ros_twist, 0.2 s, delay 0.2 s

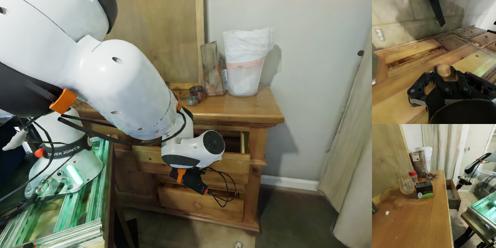R 376 17 -187, -9 66 -74, -72 48 51, 46. Camera 222 -584 342, 25 86 -45, 95 -32 -8

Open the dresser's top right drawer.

twist: {linear: {x: 0.002, y: 0.003, z: 0.000}, angular: {x: 0.00, y: 0.00, z: 0.00}}
gripper: {position: 0.006}
